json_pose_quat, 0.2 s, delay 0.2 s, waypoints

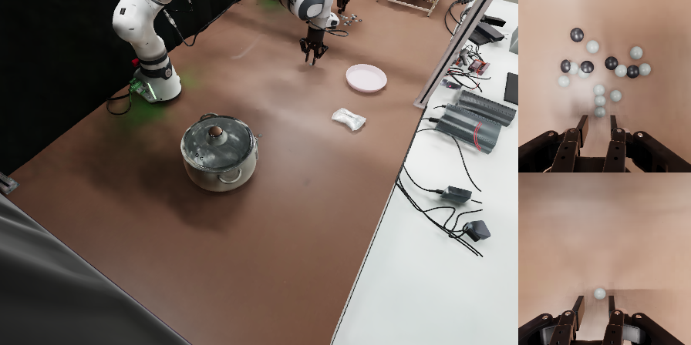R 460 -4 28, -1 -2 -100, 100 -3 -1, 34. L 413 499 33, 0 0 -100, -15 -99 0, 32. Camera 857 -1143 855, -28 47 -84, 85 52 0
{"right": {"position": [0.460, -0.004, 0.028], "rotation": [0.003, 0.718, 0.696, -0.007], "gripper": 0.034}, "left": {"position": [0.413, 0.499, 0.033], "rotation": [0.001, 0.997, -0.075, -0.001], "gripper": 0.032}}

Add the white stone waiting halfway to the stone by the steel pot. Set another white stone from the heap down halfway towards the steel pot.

{"right": {"position": [0.463, 0.001, 0.014], "rotation": [0.001, 0.720, 0.694, 0.000]}, "left": {"position": [0.417, 0.499, 0.014], "rotation": [-0.001, 0.997, -0.074, 0.002], "gripper": 0.031}}
